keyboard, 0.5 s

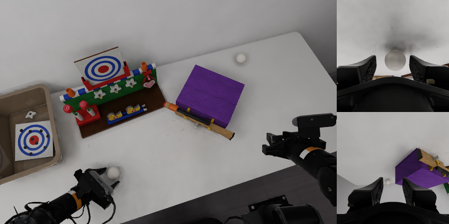R 299 568 166, -4 80 59, -100 2 -9, 38. L -194 733 75, 48 71 51, -74 3 67, 58. Camera 767, 0 92 39, 100 0 0

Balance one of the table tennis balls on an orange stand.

L> d6 f9 w7
